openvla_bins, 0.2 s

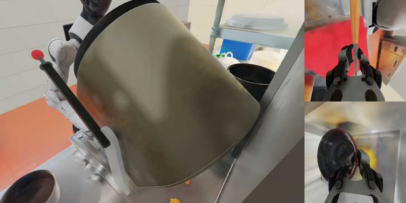R -163 314 902, 73 63 26, -54 76 -36, 6. L -19 -53 1060, -47 56 68, -56 -79 26, 11. Camera 846, 0 -80 -60

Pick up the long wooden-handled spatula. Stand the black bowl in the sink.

128 128 128 128 129 129 95 128 128 128 128 128 128 0
